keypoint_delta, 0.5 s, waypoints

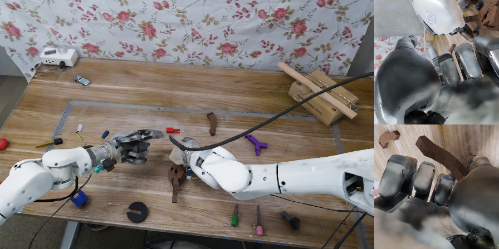R -3 857 454, 1 100 -1, 48 -1 -88, 29, tips 31 -139 245, 30 -177 244, 29 -143 144, 51 -138 138, 63 -148 117. L -75 705 484, 100 -8 -1, 7 82 57, 29, tips -43 150 229, -42 188 229, -14 157 133, 6 159 130, 23 168 117. Camera 891, 0 80 60, 100 0 0

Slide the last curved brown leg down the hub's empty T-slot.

R502449502498500504502500496t500499500i500501500 L500500500500503503499496497t500501500i500499500
